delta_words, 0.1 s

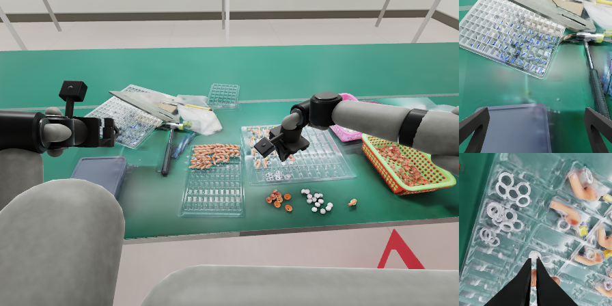R 173 521 467, 0 100 -1, -52 1 85, 5. L -333 394 438, 1 66 75, 100 1 -2, 89. Base. Camera 556, 1 73 68, 100 -1 0

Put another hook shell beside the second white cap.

R left 4 down 1 away 1 tipaway 0 close 2 L tipaway 0 close 1 B500500500
